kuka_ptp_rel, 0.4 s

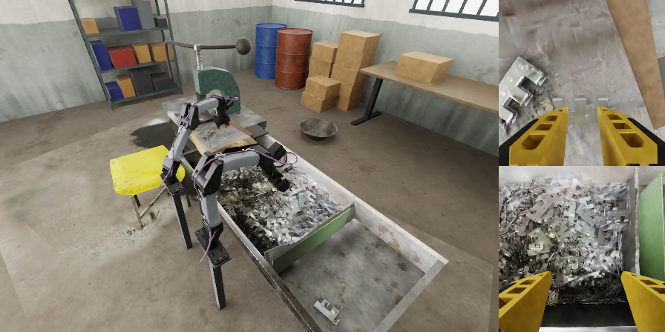R joints 4 90 76 -47 2 4, 384 -232 284, 49 0 -87, -1 -100 0, 92. L joints 21 132 127 -69 -14 -52, 466 467 235, 16 32 -93, 96 -28 7, 34. Camera -211 -860 1067, 44 65 -62, 83 -56 0

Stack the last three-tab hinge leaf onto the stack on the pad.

R: GRIP(92.7)
L: PTP_REL {A1 0.06, A2 -0.27, A3 -0.51, A4 0.18, A5 0.04, A6 0.08}
L: GRIP(33.1)
